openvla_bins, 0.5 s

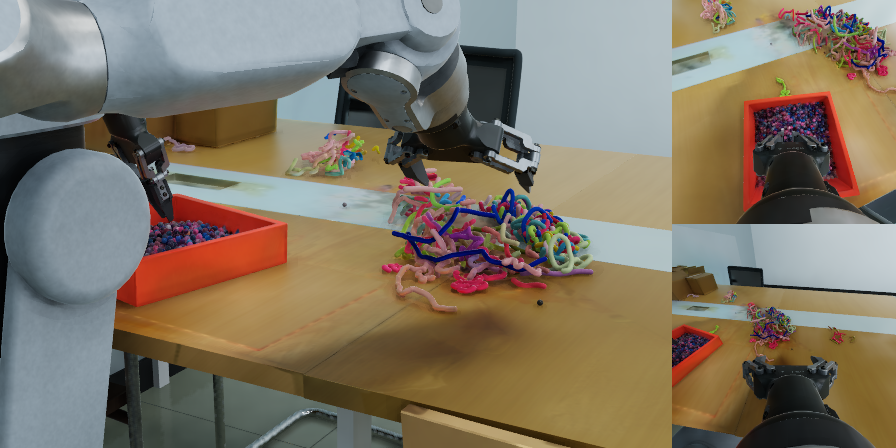R 141 -38 1035, 35 39 85, 91 8 -41, 102. L -224 -16 1371, 29 83 47, 62 21 -76, 19. Camera 416, -1 -96 -27

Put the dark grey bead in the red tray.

128 128 128 128 128 128 255 190 91 189 134 125 120 50
